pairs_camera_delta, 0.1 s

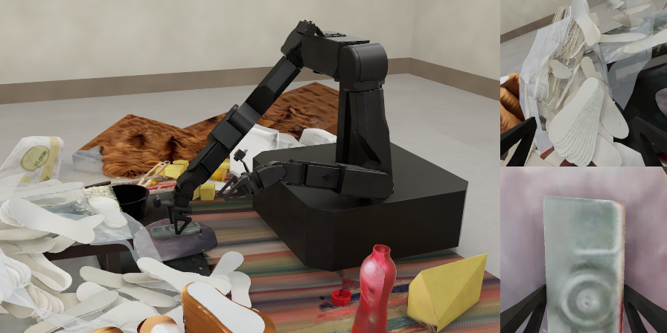R -273 223 2099, -25 94 25, -34 -32 88, 76. L -74 85 1664, -89 42 -18, -22 -5 97, 99. Camera 962, 0 -94 -34

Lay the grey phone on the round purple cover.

R: position x=+0 y=+0 z=+0 grip=-14
